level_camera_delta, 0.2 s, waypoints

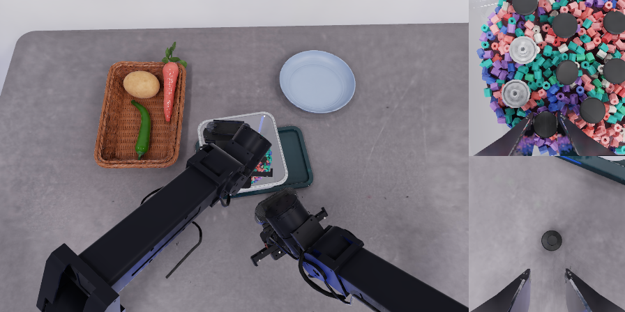R 89 734 151, -21 91 36, 85 -2 52, 23. L -13 709 271, 0 92 39, 100 1 -2, 15. Camera 774, 0 92 40, 100 0 0

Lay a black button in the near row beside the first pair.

R501497505502493502501 L500492499500500500485
